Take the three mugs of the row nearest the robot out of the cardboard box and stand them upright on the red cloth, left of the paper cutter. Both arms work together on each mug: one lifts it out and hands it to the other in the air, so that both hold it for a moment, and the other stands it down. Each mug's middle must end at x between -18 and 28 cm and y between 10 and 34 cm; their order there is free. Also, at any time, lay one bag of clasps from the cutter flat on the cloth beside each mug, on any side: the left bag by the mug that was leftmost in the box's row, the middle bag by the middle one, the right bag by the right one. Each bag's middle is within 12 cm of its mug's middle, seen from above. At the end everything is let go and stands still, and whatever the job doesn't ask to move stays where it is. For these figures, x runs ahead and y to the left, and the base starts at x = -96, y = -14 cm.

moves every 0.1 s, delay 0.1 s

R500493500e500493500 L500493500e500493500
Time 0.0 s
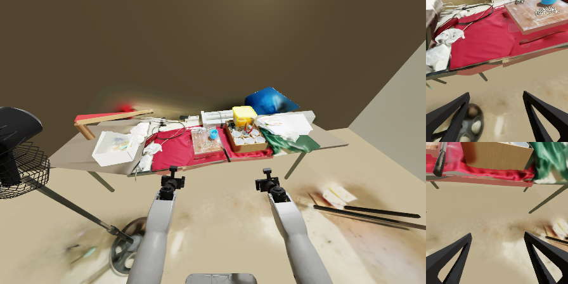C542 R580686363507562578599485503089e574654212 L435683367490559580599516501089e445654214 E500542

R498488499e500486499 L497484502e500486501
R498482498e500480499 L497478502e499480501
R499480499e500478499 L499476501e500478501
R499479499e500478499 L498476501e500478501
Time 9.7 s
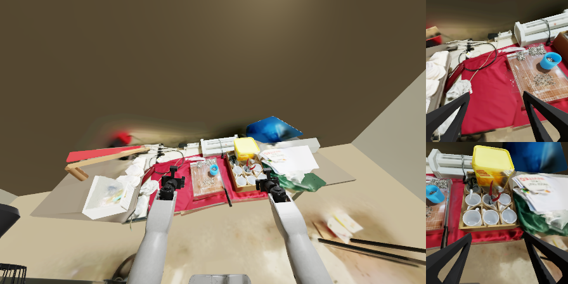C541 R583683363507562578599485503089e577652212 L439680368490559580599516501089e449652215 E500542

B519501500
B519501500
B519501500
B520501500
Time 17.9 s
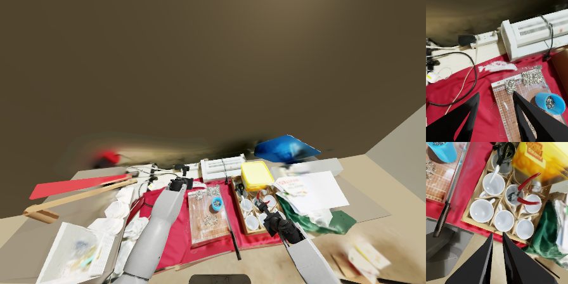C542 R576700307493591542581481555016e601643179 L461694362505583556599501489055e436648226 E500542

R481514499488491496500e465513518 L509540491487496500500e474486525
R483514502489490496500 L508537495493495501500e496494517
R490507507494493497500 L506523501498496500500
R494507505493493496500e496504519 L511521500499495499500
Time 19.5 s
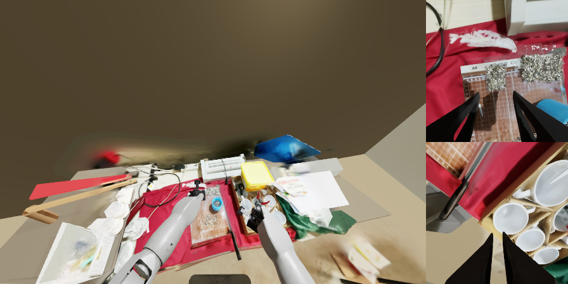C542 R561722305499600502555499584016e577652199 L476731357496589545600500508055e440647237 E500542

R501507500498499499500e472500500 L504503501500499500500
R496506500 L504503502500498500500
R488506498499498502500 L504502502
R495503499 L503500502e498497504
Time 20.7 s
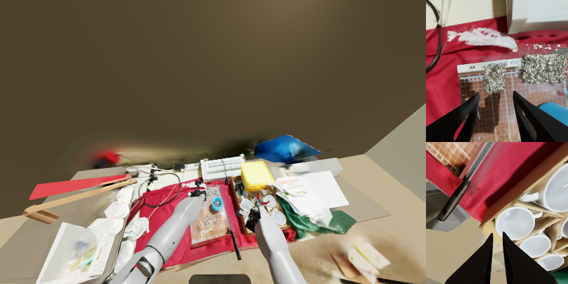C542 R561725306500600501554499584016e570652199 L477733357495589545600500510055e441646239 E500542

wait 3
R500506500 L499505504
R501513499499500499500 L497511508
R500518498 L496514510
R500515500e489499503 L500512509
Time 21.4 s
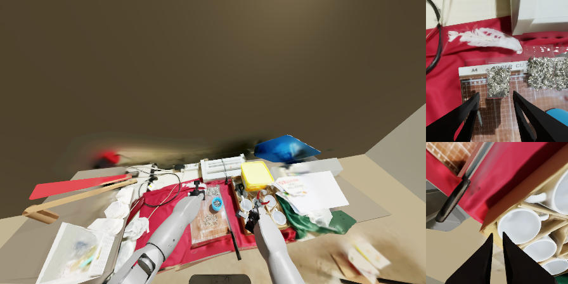C542 R561730304501600500554500584016e569652199 L474736360495589545599500511055e442646241 E500542

R500511501e489499503 L504510507500501499500
R499506501 L504505505
R499505501 L502504504
R500505501 L502505504
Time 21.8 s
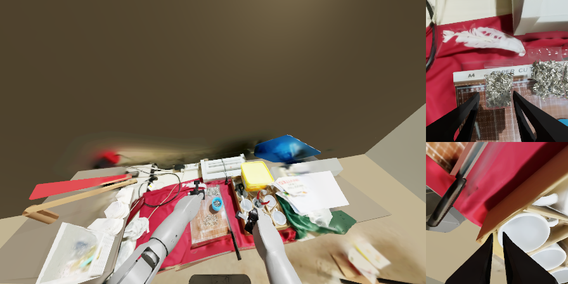C542 R561734305501600500554500584016e566652200 L475739362496589545599499511055e444645245 E500542

R500506501 L502507503
R500506500 L503506503
R499507500 L503505504
R499507500 L503505504
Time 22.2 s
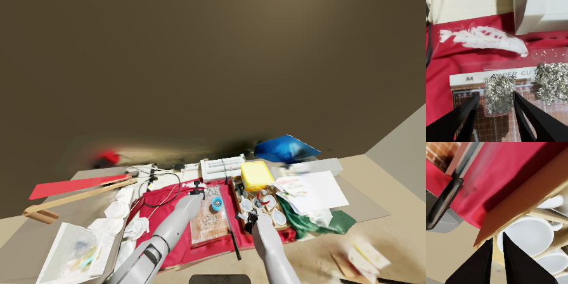C542 R561736305501600500554499584016e566652201 L474743363496589544599499511055e445645247 E500542

R499504499 L503502502
L503500501
L503500500
L504499500
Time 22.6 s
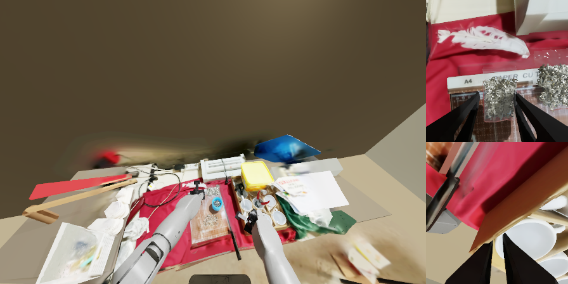C542 R561737305501600501554499584016e565652201 L474743364496589544599499511055e446644248 E500542

L504499500
L503499499
L503499499
hold
hold
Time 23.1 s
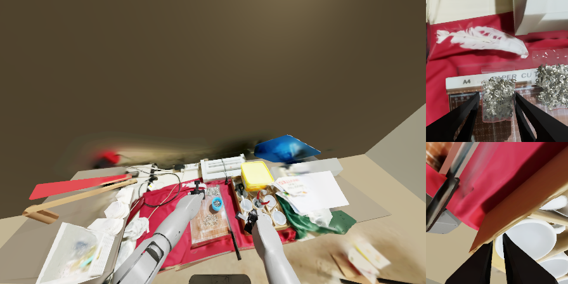C542 R561737305501600501554499584016e565652202 L475743364496589545599500510055e446644248 E500542

R500499500500500500483 L501499499500500500460
R500499500500500500483 L500499499500500500460
R500498501500500500492 L499499500500500500460
R500498501500500500492 L499499500500500500460
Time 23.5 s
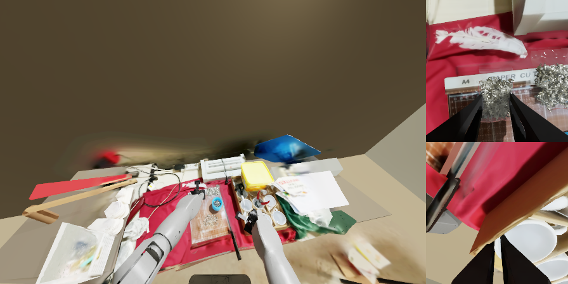C542 R561738305501600500554499584009e565652202 L475743364496589545599499510040e446644248 E500542

R501498500500500500492 L499499500500500500461
L499499500500500500461
hold
R500498501
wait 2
R500487500 L499489498501500500490
R501476500 L499479496503500500490
R501463503 L492471491505499501490
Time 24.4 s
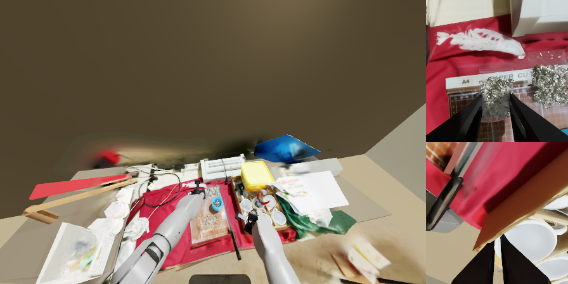C542 R561734304500600498554501584009e566652201 L477739364496588547600499509040e444645245 E500542

R499456503 L481470486505499501490
R500455505 L471479481504499501490
R501457506 L464488480503500501490
R501462505e498498496 L464493482
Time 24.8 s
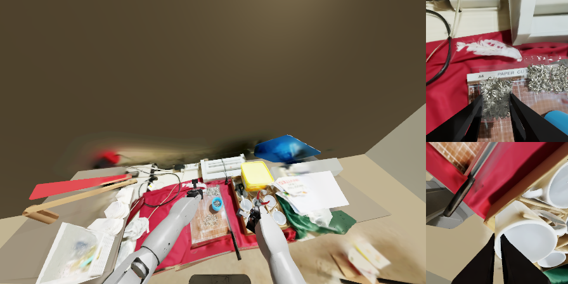C542 R561719304500600498554502584009e569652198 L468730359495585553600500510040e434645236 E500542

R498466505502497499492e496498497 L464497483501499500490
R494469505503494500492 L465498484502499500490e479496478
R494471505503492501492 L465499484e480495478
R496480506502490500492 L465500483502500501490
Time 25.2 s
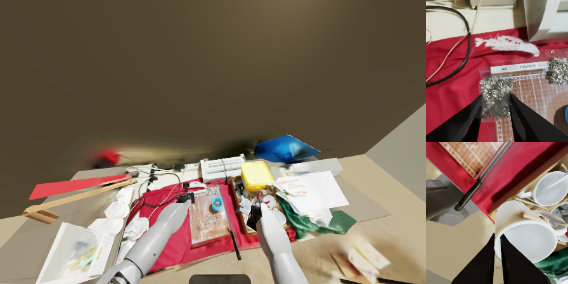C542 R557708304498600499548502588009e570652197 L455729353495584554599499511040e425644228 E500542

R498488507502489499492 L464501482
R498492508503489499492 L462499484502500501490
R495493508503488500492 L462498485503499501490
R494494508503488501492 L462498485
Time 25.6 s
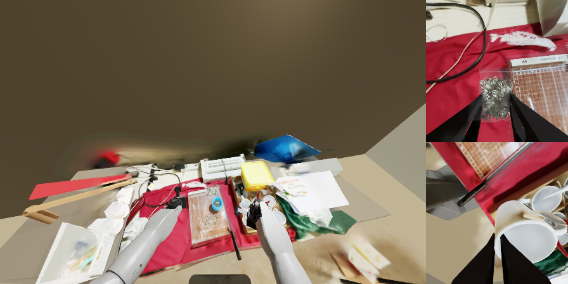C542 R555706304498600499533502594009e573652198 L442730346494582557599500511040e416641220 E500542

R495495509503489500492 L464500483502500500490
R496495509503489500492 L464499484
R494496509503488500492 L462499484502499501490e483490482
R495496509503489500492 L463499484e485490482
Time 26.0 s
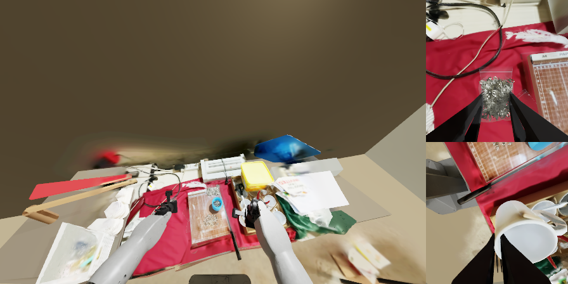C542 R552705305496600500516501599009e577652200 L428731340494581559599499511040e409637214 E500542

R495496509503489501492 L466505483
R494495509503488501492e518498510 L467510483499500500490
R495496509503488500492e520498511 L466511485
R497496509503488500492 L468517488496499500490
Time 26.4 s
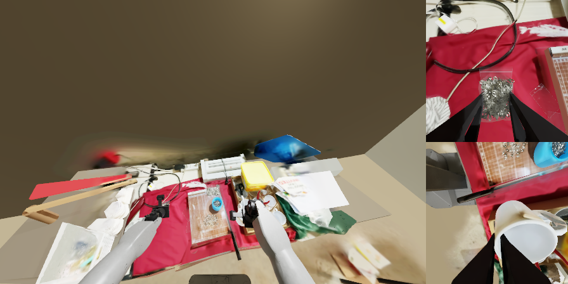C542 R548706306494600499499501600009e581652202 L416734334495581558599499510040e404635211 E500542

R498496510503489500492 L474524490494500500490
R495496510503490500492 L479526492493499500490
R495495508503494501492 L489513500497499499490
R497495508503495501492e513497508 L497510504497500499490
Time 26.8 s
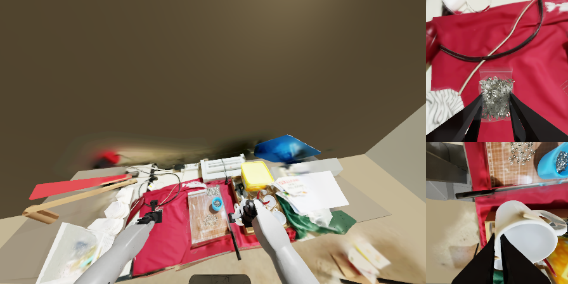C542 R547706307494600500486499599009e586651205 L407744329494586551599500511040e404634213 E500542

R497496506502494500492e515497509 L501512504497500499490
R500495508502494499492 L500513504496499499490e512506511
R502495509503496500492 L500510503497500499490
R498495507503497501492 L501509502498500499490
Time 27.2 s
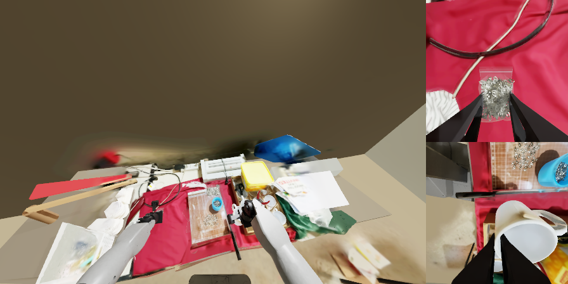C542 R546706308494600500479499598009e589651207 L408750329496588546599499511040e406636216 E500542

R498496506502498500492 L499506503498500500490
R498495506502498500492e512497508 L498504504
R498495506502497500492e514497509 L499503504499499500490
R502495508502497500492 L500504503498499499490
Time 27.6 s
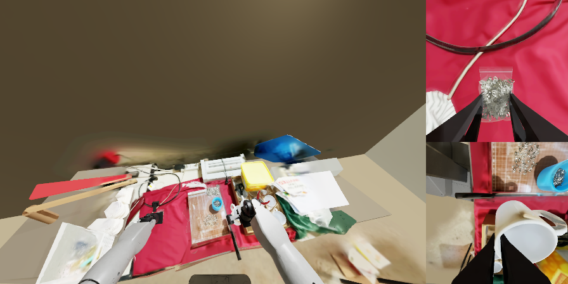C542 R544706307492600499474499597009e591651208 L406753329495589544599500511040e409637219 E500542

R504495509503498500492 L501504503
R501495508 L501501504
R500495506 L501498504
R499495505 L501498503
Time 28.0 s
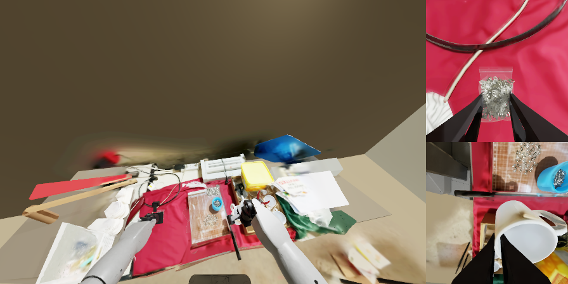C542 R545706308493600500473498596009e593650209 L406754329496590543599499512040e409637220 E500542

R499495505 L501498502
R500496505 L501498502
R500497503 L501498502
R500498502 L500498502
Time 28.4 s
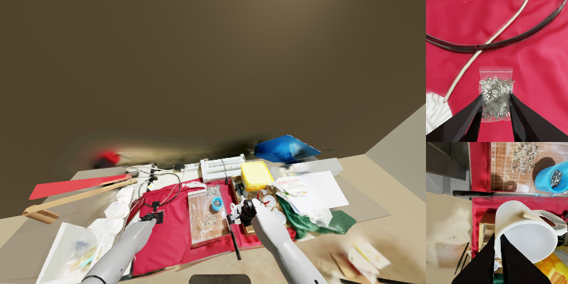C542 R545705309493600502473496596009e593650209 L407754329496590543599499512039e410638220 E500542

L500498501
hold
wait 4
R497499501500496500492 L499499499500500500518
R494499502500491500492 L500499499500500500518
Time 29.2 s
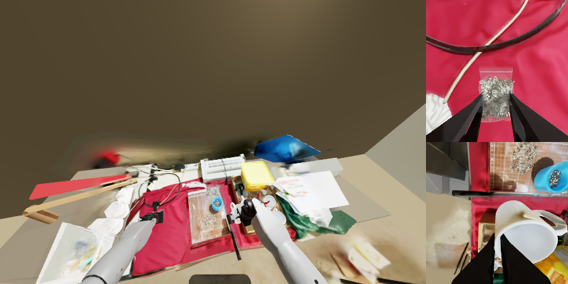C542 R545705310493600502472496596009e593650210 L407754330496590543599499512040e409637220 E500542

R491499503501487501492 L500488499500501500516
R490499503501485501492 L500477500
R492500503501485501492e517495516 L500467499502503500500
R492500503500486501492e518494518 L497464497504504501500
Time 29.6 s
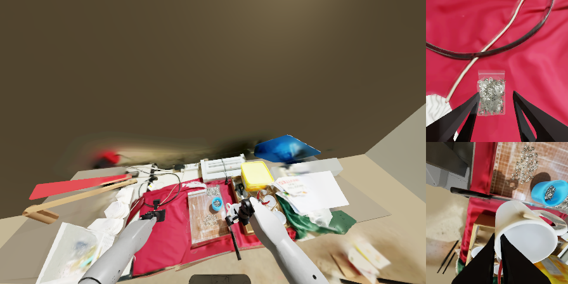C542 R540705310490599501453494588009e595650214 L408746332497589546600498509055e406635217 E500542

R497499504500490500492 L498473494503504501500
R499499505501490500492 L501474493505506500500
R493500503501488501492 L504468495508509499500
R492500500500489501492 L504471495507510499500
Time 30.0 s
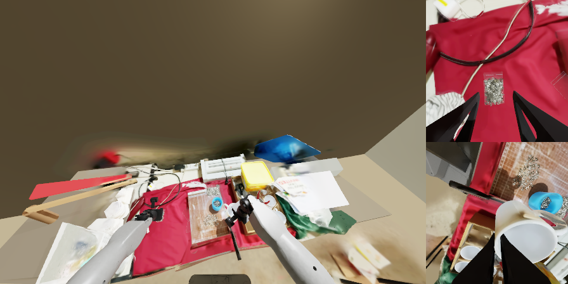C542 R538706312489599501438493578009e600648219 L411733330503584554600497498055e397629210 E500542

R492500501500489500492e511494514 L500471494507510501500
R491500502501487501492e513493517 L505467494509512501500e480480482
R497499505501490500492 L509473494507510500500e485484484
R498499506501490500492 L514481489505510499500
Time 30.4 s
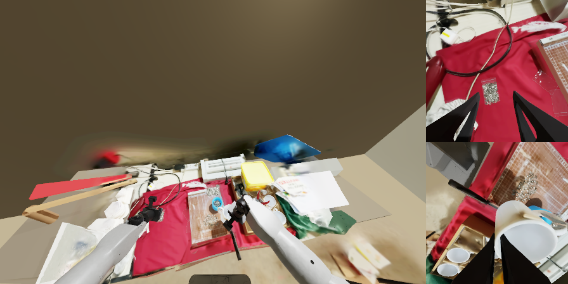C542 R534706312487599499428491568009e603647223 L411722330510578562599499486055e390623205 E500542

R493500503501487501492 L522480488506513498500
R493500501500490501492 L522482489505512498500
R493499501500491501492e507495513 L520487489503511499500
R493500502500489501492e508494516 L527488489503512498500
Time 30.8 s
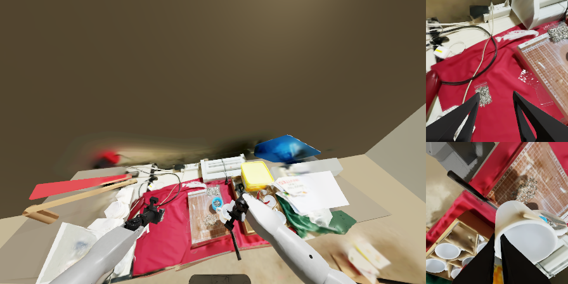C542 R532706313487599498419490557009e604646228 L419715328521573565596498471055e386618202 E500542

R494498505501489501492 L530489488503512498500
R497499506501490500492 L531491488503512498500
R494499503501489500492 L532492487503513498500
R493500502500489501492 L533491488502513498500
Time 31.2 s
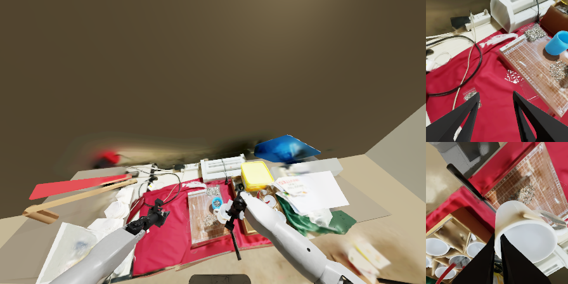C542 R530706315487599498410489543009e606645232 L433712323535569563589497454055e384616201 E500542

R492500502500489501492 L533491489502513497500
R492500502500489501492 L534490489503513497500e502501498
R492499503501489501492 L533489492503512498500e503502499
R491499503501489501492e504494514 L536490490503512497500
